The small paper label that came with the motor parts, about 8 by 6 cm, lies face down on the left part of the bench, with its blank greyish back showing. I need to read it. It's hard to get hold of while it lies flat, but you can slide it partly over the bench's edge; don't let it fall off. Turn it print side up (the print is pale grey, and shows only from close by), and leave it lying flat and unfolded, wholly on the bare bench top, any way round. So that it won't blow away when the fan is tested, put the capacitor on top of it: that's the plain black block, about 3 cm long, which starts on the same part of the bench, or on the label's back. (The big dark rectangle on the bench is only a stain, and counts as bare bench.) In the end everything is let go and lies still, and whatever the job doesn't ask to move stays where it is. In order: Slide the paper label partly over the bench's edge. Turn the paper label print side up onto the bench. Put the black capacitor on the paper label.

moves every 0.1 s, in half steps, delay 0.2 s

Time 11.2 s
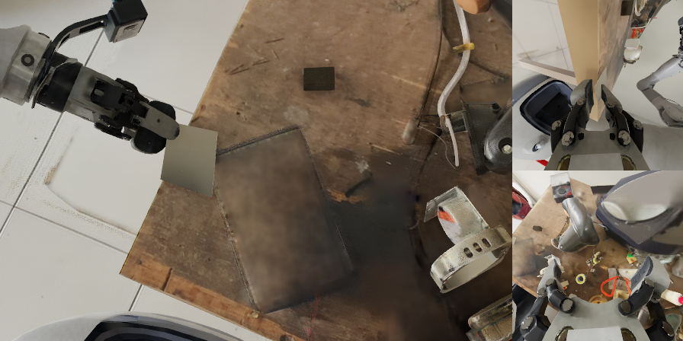C575 R583623286493560580600501509127e556621174 L462677308586542471540409486010e364628265

hold
hold
hold
hold
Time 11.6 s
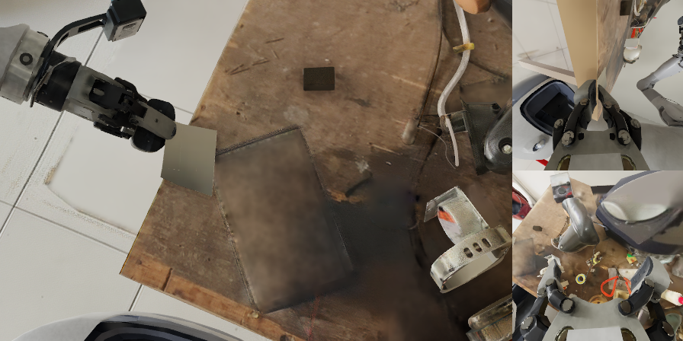C575 R583623286493560580600501509127e556621174 L462677308586542471540409486001e364628265

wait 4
L500494500507504502499
L500488500512506506499
L504472499525512513499
L507458500535518519499
L513444500541522521499
L512444499544524522499
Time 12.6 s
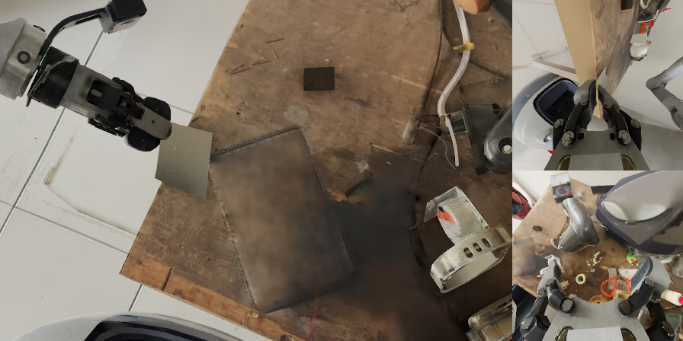C575 R583623286493560580600501509127e556621174 L461675308580553472546415473001e362626267

L519448498544526522499
L523456497545524523499
L530460497544524522499e514462552
L532464496544526522499e523460556
